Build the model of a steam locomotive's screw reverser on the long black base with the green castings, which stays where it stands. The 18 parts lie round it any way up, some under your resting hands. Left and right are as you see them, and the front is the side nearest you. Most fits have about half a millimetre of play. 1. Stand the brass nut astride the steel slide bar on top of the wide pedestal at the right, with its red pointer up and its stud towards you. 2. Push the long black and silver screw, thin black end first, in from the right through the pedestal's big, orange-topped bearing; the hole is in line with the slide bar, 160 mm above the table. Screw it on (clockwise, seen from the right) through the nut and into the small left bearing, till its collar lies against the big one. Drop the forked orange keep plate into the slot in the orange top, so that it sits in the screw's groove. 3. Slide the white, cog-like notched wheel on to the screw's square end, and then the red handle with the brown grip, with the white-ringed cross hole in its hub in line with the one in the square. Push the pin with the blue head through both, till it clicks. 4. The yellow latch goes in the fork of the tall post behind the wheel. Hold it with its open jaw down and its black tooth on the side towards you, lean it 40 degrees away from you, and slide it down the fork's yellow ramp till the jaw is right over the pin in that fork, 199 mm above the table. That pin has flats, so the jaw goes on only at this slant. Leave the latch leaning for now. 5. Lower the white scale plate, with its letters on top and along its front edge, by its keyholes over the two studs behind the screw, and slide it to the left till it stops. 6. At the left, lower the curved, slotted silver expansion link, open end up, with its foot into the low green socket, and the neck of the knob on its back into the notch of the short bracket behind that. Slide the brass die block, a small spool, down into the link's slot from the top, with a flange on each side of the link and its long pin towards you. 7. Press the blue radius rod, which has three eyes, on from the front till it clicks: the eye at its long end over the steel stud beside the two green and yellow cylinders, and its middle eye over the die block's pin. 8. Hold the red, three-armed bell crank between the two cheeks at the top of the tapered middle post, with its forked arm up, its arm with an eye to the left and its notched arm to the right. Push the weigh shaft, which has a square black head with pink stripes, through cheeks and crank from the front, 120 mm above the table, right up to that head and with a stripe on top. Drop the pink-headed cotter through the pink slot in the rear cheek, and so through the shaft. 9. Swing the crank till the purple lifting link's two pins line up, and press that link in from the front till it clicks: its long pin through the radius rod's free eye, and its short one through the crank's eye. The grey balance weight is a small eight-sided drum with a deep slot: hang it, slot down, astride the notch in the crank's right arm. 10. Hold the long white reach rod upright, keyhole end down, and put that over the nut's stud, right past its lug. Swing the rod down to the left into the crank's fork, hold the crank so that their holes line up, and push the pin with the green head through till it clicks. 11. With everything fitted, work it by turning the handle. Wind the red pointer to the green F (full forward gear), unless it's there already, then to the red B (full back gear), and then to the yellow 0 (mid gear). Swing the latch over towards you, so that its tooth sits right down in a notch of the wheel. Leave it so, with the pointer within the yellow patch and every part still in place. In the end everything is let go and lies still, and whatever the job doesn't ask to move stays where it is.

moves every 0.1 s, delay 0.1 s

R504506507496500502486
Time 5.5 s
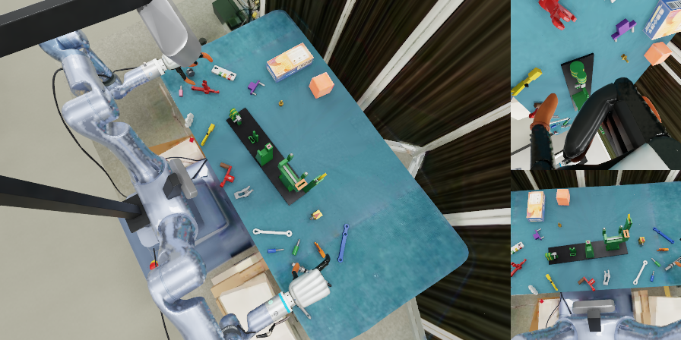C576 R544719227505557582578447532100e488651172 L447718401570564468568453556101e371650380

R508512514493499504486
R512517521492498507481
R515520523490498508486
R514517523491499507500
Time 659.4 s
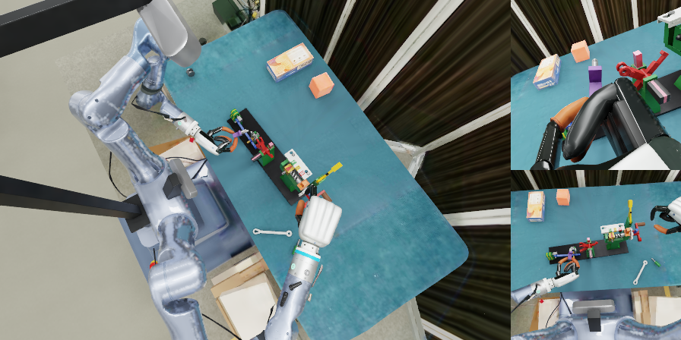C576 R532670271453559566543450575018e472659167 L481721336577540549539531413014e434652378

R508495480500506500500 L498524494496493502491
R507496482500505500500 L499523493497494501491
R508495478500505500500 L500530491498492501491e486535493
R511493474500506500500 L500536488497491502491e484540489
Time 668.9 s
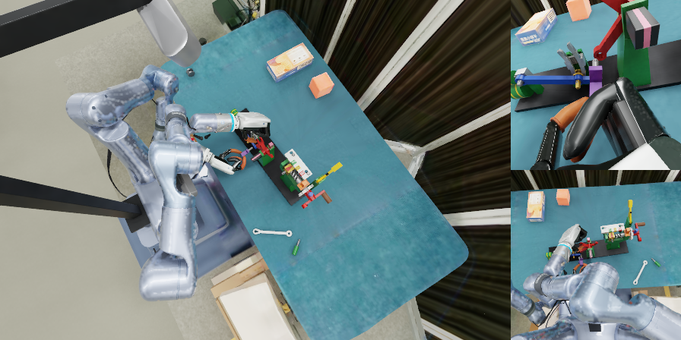C576 R502718333502600493581503558026e459634290 L486751328564548560555526421014e426683368

R501507503
R501507503
R500504503
R500502501
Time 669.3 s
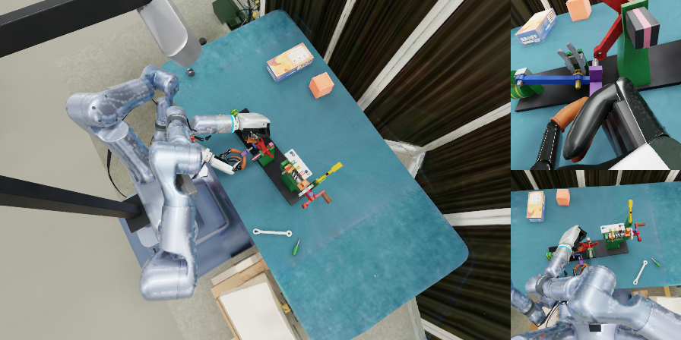C576 R502721333503600494581501558026e458637290 L486751328564548560555526421014e426683368

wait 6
R500502500
R500505500
R500506500
R501505500
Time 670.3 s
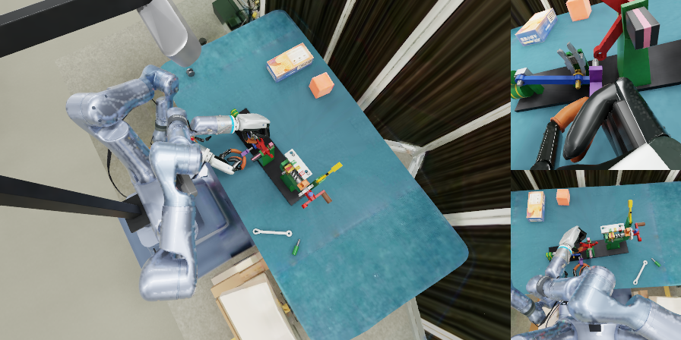C576 R502722334504600494581501559026e458638291 L486751328564548560555526421014e426683368

R501504500
R500504500
R500502501
hold
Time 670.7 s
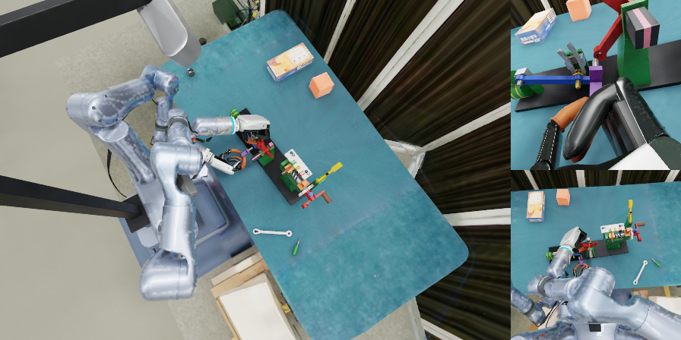C576 R502724333504600494581501559026e458640291 L486751328564548560555526421014e426683368

hold
hold
hold
R500501500500500500492
R500502500500500500492
